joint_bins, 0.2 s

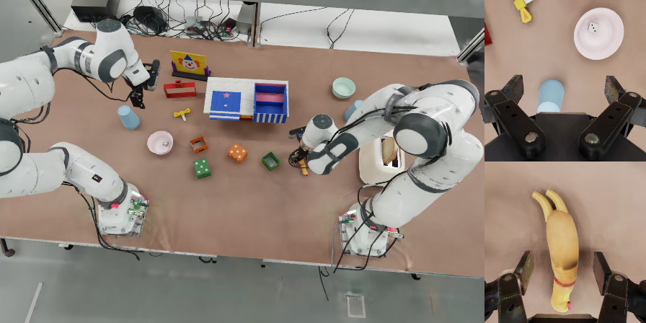R joints 41 8 4 -161 -4 170 27, 247 -262 18, -1 0 -100, 41 -91 0, 60. L joints -28 -31 10 -151 6 122 68, 357 432 265, 0 1 -100, -100 -2 0, 85. Camera -292 -4 1190, 40 2 -92, 8 -100 2

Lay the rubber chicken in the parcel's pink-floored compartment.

128 128 128 128 128 128 128 179 128 128 128 128 128 128 128 255
